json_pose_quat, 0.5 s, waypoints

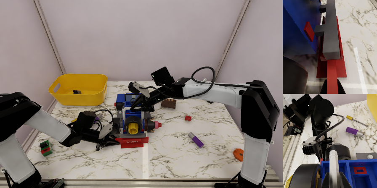R 278 33 188, -13 87 -48, 98 4 -19, 12. L 208 114 22, 6 -86 -50, -100 -7 0, 11. Camera -161 -1 647, 76 0 -65, 0 -100 1
{"right": {"position": [0.278, 0.033, 0.188], "rotation": [0.421, -0.629, -0.587, -0.287], "gripper": 0.012}, "left": {"position": [0.208, 0.114, 0.022], "rotation": [0.341, 0.633, -0.592, 0.364], "gripper": 0.011}}

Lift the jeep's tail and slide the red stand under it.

{"right": {"position": [0.273, 0.031, 0.166], "rotation": [0.402, -0.630, -0.596, -0.296], "gripper": 0.000}, "left": {"position": [0.206, 0.114, 0.022], "rotation": [0.345, 0.628, -0.596, 0.363], "gripper": 0.000}}
